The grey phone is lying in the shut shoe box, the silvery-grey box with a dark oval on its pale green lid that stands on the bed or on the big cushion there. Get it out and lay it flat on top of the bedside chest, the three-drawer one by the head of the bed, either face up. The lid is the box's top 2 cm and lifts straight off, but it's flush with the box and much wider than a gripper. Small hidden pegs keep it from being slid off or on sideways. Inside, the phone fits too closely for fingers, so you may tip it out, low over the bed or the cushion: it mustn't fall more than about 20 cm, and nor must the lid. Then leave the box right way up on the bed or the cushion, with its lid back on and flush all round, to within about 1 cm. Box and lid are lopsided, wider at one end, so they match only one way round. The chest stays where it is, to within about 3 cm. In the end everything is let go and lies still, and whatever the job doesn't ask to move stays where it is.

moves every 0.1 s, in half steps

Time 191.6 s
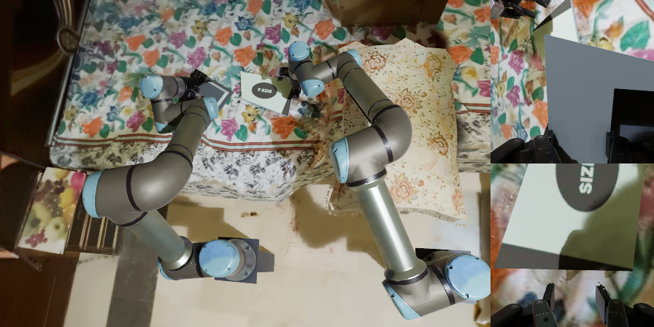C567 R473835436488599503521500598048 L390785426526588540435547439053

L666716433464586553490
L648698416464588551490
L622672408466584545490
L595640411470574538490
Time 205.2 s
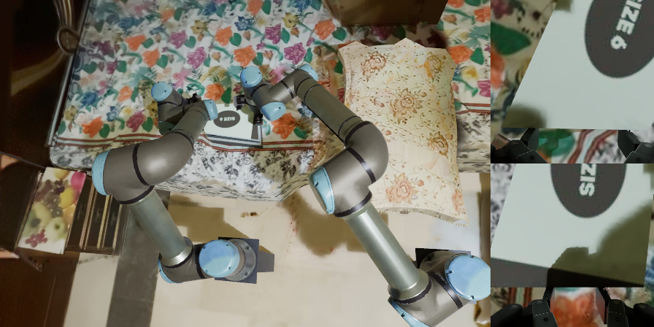C567 R433819404489599499496500600048 L364822409511599504530500405088

R486504492 L505504496
R487506490499496502500 L505504496
R487504490 L506504497
R488502493 L506502497
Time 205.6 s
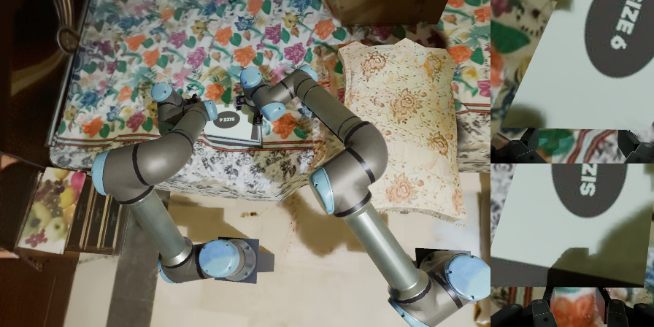C567 R432820404489599499495500600048 L364822409511599504531500405088

R488502493 L508502498
R488500493 L508500498
R490500494 L507500499
R490500494 L507500499
R490500494 L509500500
R490500494 L509500500
R490500494 L509500500
R490502494 L508502498499498497500
R491502492 L507502495
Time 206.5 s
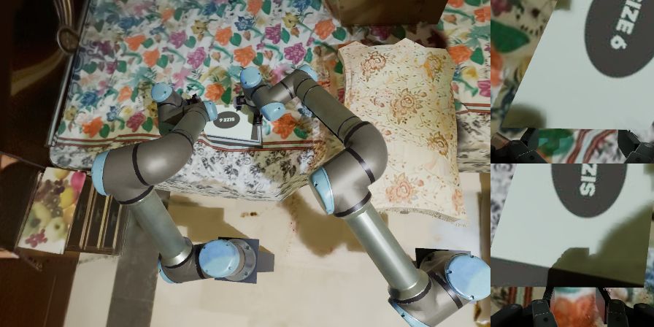C567 R432820404489599499495501600048 L364823408511599504531500405088

R491502492 L507502495
R491504492 L509502496
R490502494502496501500 L506502497
R490502494 L506502497500498500500
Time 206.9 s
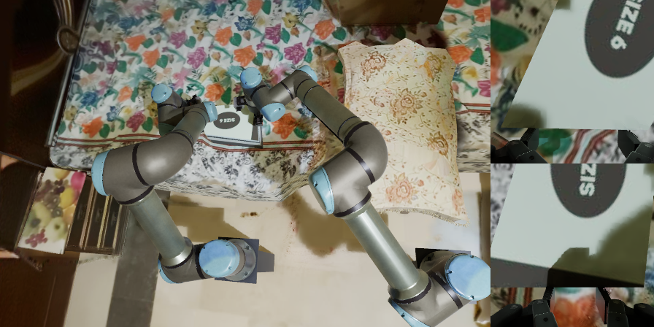C567 R432820403489599499495500600048 L364823408511599504532500405088

R490504494 L506504497
R490504494 L507504499
R490506494 L509504500
R491506492 L509506500
